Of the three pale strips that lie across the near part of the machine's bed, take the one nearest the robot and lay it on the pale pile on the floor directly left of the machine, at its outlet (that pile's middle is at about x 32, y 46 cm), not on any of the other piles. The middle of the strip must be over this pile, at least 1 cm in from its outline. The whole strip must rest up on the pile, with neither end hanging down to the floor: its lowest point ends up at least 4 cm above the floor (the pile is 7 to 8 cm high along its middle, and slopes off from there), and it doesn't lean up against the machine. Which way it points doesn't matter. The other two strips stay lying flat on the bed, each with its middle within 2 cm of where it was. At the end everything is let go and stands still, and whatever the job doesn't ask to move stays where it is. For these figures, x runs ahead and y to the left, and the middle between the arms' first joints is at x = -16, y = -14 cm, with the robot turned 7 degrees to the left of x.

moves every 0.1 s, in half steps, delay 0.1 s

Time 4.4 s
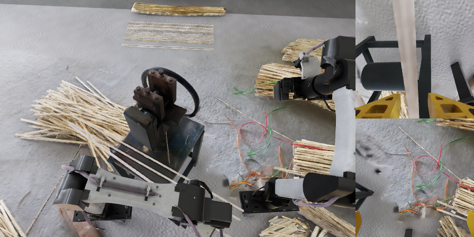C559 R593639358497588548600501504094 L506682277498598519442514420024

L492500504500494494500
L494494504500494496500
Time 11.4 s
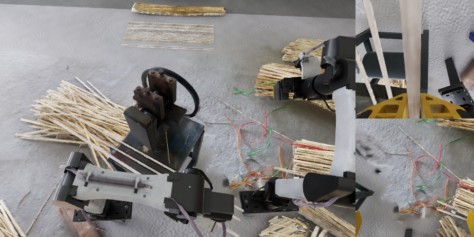C559 R593639357497588547600501504094 L503669279496598517449513415009

L382496566504486494500
L366494575505484490500
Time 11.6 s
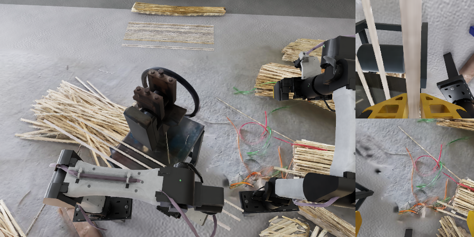C559 R593639357497588547600501504094 L495669283494598517453513413009

L364500577507484490500
L362506577506486494500
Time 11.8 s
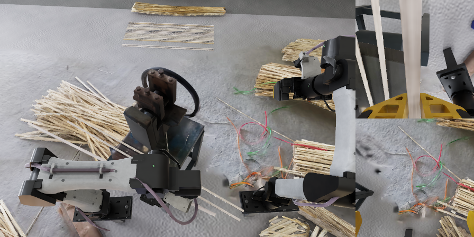C559 R593639357497588547600501504094 L484668290496599517460514410009

L360508575506488498500
L362510569504490502500
